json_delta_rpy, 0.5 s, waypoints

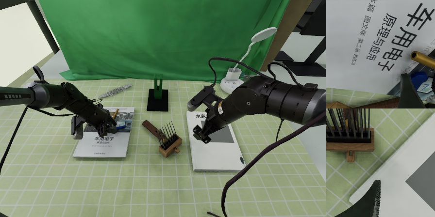R 298 -117 126, 32 12 -94, 70 -69 15, 98. L 341 222 35, 16 -39 -91, 93 37 0, 30. Camera 13 38 515, 67 -2 -74, 1 -100 4

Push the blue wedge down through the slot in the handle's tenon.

{"right": {"position": {"x": 0.0, "y": 0.1, "z": 0.2}}, "left": {"position": {"x": -1.5, "y": -3.6, "z": -4.1}, "rotation": {"roll": 0.1, "pitch": 0.6, "yaw": -0.6}, "grip": 0.00}}
